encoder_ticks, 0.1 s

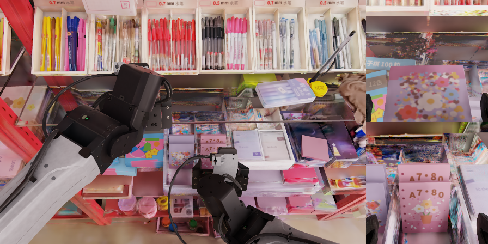R joints 45 72 20 19 42 23, 292 -94 111, 91 -3 -40, -2 -100 2, 90. L joints -31 79 75 -41 -25 -22, 360 97 270, 77 3 -64, 3 -100 -1, 97. Camera 5 8 712, 57 -2 -82, -2 -100 1
2564,2864,2273,2263,2526,2304,90,1692,2943,2904,1581,1761,1798,97

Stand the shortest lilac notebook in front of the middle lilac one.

2564,2864,2272,2263,2526,2304,90,1692,2945,2897,1585,1763,1799,98
